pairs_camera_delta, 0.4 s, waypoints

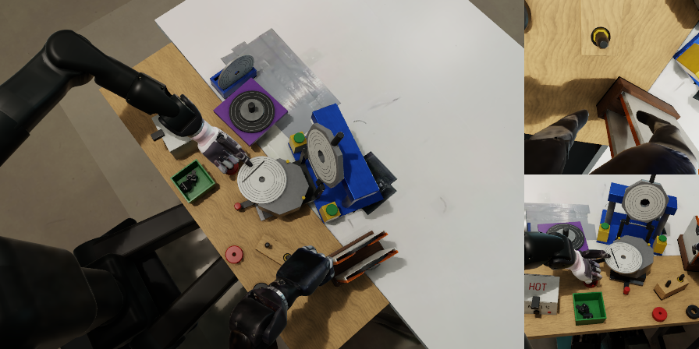R 107 202 778, 29 21 93, 42 -90 8, 43, tips -19 77 183, -19 137 191, -27 87 128, -44 92 126, -64 97 121. L -24 -23 880, 78 60 -18, 17 7 98, 6, tips -2 110 161, -4 144 167, 13 111 115, 30 104 112, 46 110 111. Camera 917, -1 -27 -96

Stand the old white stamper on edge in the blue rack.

R: position x=+0 y=+0 z=+0 rotation rx=+0.0 ry=-0.1 rz=+0.0 grip=+6 thumb thumb_x=+0 thumb_y=+0 thumb_z=+0 index index_x=+0 index_y=+0 index_z=+0 | L: position x=-1 y=-3 z=-16 rotation rx=-0.1 ry=+0.0 rz=+0.3 grip=-6
